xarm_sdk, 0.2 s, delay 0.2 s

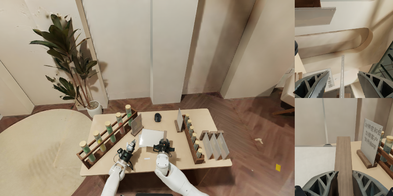R 543 -85 197, 93 -14 -33, -15 -99 0, 23. L 540 138 164, 83 -47 31, -33 5 94, 39. Camera -59 8 1243, 71 3 -71, 3 -100 -2
right.set_servo_cartesian([543.1, -85.1, 196.7, 179.9, -70.5, -8.2])
right.set_gripper_position(227)
left.set_servo_cartesian([540.2, 138.2, 163.7, 71.8, -6.8, 62.5])
left.set_gripper_position(386)

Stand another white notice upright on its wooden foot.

right.set_servo_cartesian([543.3, -85.2, 196.7, 179.8, -70.6, -8.2])
right.set_gripper_position(0)
left.set_servo_cartesian([548.6, 98.0, 165.4, 71.8, -6.8, 62.5])
left.set_gripper_position(374)
